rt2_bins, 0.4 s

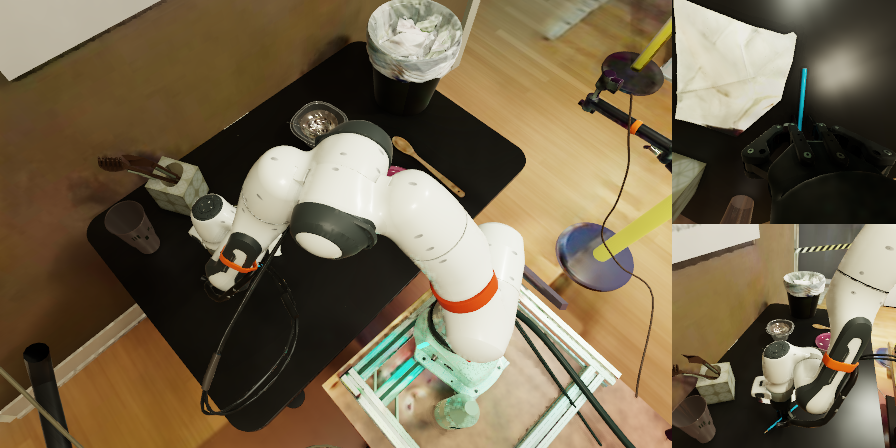R 498 284 13, -1 0 -100, -89 46 1, 26. Camera -17 362 1152, 35 -30 -89, -64 -77 0

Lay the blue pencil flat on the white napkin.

0 127 128 128 128 128 128 181
